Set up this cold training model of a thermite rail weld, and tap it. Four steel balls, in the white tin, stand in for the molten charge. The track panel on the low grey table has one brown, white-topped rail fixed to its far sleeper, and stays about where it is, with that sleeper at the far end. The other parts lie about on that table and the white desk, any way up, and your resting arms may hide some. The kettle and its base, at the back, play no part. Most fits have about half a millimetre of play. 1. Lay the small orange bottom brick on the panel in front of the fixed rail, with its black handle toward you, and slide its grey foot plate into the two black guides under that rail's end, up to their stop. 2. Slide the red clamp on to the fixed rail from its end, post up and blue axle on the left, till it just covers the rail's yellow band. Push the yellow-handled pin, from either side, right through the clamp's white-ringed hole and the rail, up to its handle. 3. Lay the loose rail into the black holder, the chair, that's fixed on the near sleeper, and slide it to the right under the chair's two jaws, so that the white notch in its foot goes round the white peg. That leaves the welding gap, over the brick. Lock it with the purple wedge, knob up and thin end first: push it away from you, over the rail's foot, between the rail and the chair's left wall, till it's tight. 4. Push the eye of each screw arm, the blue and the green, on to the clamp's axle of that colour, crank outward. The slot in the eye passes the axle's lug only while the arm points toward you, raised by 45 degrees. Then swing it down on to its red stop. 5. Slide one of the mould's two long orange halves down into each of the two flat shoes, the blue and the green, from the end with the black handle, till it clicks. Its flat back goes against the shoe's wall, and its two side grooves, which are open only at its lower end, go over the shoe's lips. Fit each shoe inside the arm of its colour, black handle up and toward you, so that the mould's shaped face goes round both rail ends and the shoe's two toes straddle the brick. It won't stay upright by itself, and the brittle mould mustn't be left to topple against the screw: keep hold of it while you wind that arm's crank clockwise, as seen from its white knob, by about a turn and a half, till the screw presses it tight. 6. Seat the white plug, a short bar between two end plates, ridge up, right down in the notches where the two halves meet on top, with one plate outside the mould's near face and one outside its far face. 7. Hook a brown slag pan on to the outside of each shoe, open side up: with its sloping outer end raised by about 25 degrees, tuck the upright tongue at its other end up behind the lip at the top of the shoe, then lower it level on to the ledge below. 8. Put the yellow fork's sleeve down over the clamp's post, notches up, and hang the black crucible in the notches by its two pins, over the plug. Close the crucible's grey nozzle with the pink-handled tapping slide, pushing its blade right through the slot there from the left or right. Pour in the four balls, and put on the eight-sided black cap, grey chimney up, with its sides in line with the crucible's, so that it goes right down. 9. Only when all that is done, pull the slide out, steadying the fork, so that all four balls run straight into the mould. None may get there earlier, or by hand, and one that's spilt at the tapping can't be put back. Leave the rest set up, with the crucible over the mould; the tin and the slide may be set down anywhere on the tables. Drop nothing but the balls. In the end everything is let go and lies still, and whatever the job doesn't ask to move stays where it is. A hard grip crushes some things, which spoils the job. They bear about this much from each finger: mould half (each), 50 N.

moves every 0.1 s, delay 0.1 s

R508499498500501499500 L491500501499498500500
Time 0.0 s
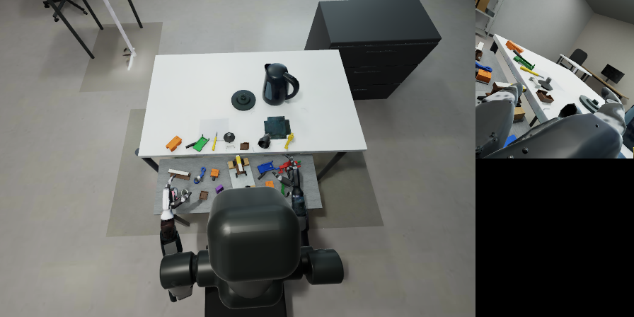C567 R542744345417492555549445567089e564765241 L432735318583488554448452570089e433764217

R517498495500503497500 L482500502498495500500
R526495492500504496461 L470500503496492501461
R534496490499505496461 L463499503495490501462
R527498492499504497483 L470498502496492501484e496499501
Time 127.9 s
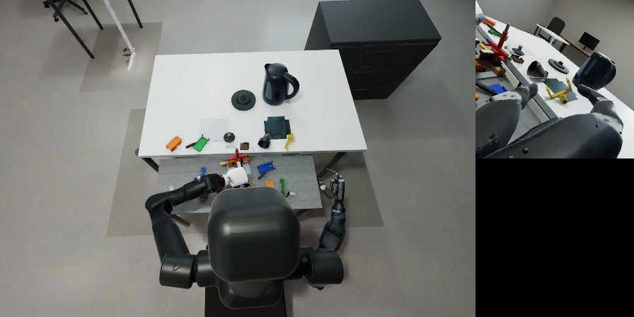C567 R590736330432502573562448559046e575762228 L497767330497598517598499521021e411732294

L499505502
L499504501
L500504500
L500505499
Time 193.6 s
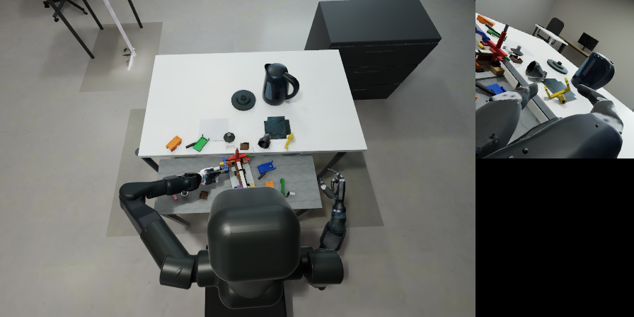C567 R590735330432502574562448558045e576762228 L477763346599508507489581557030e395704298

hold
L503500500
L506499500
L507499500
L506499501
L505499502
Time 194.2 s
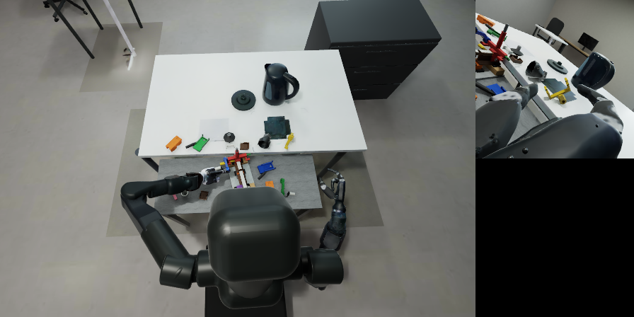C567 R590735330432502574562448558046e576762228 L479763346599508508489581557030e396704299

L505499502e505495506
L505499502e505495506
L503499501
hold
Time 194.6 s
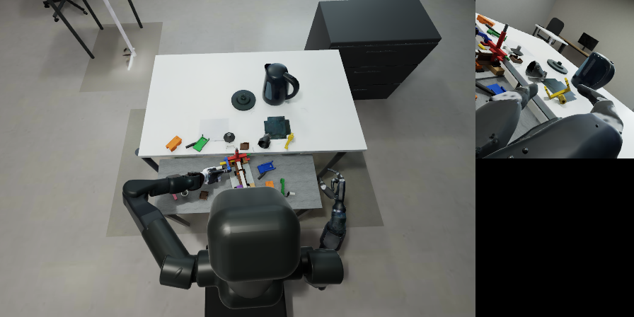C567 R590735330432502574562448558046e576762228 L480763347599509508488581557030e398703301

hold
hold
L501504498504500501490
L502508496507501502490
L502509495509501501490
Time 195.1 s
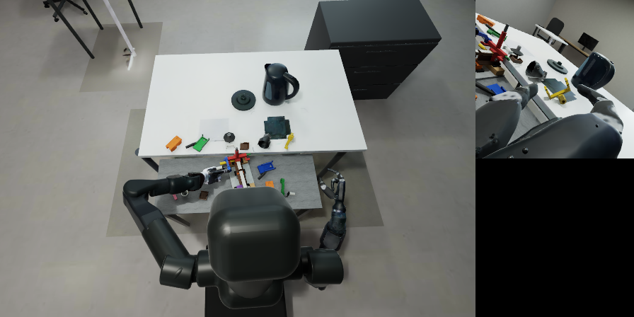C567 R590735330432502574562448558046e576762228 L480764347599510508487579560030e398704301

L502508494509500501490
L503508494508500501490
L503508494508500501490
L502509495508500501490
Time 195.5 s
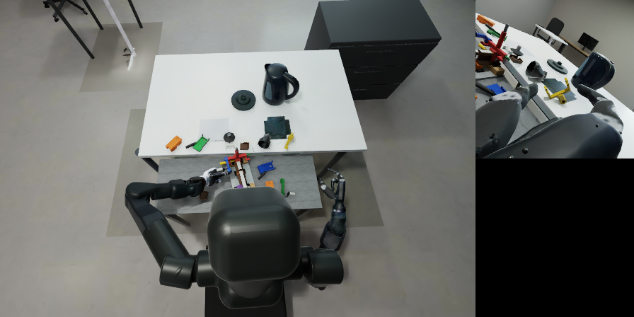C567 R590735330432502574562448558046e576762228 L481766346599512509485570570030e398708299

L502509495508500501490
L501509496508500502490
L501510496508500502490
L501510497509500502490e499523487
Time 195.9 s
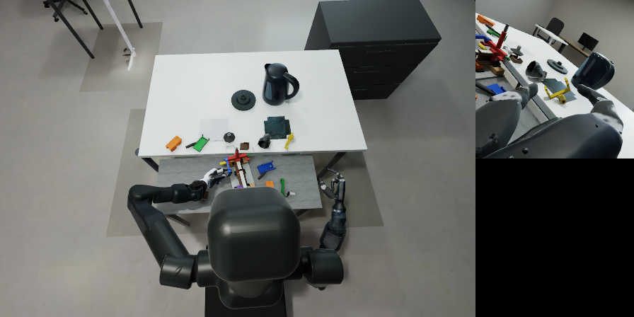C567 R590735330432502574562448558046e576762228 L481769346598514511483560578030e399713298

L501510497509500501490e498525485
L501509497508500500490
L501510497507500501490
L500510497508500502490
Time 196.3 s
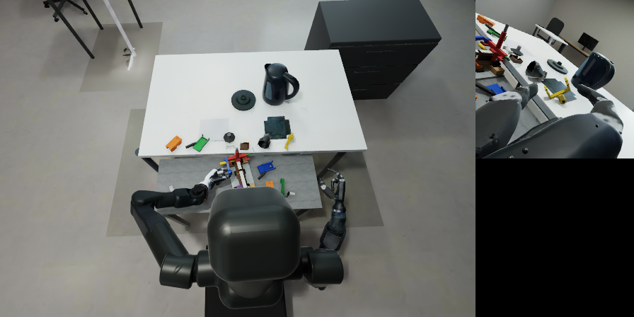C567 R590735330432502574562448558046e576762228 L481771346598515512482548586030e399720294

L501510497509500502490e501523485
L501510497508500501490e501525482
L501509499508499500490
L500510498508499501490
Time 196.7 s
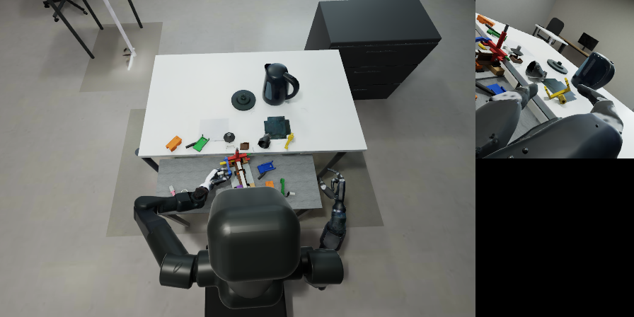C567 R590735330432502574562448558046e576762228 L481774346598517514480535591030e400727290

L500510498508499502490
L501510498508500502490e504521484
L501510498508500502490e504523481
L500509499507500500490
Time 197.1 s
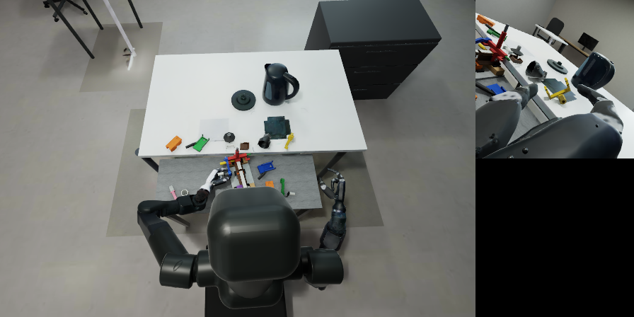C567 R590735330432502574562448558046e576762228 L481777346597518517479522595030e402732286

L500510498507500501490
L500507498504500501490
L501504498e502508492
L501503498e500506493
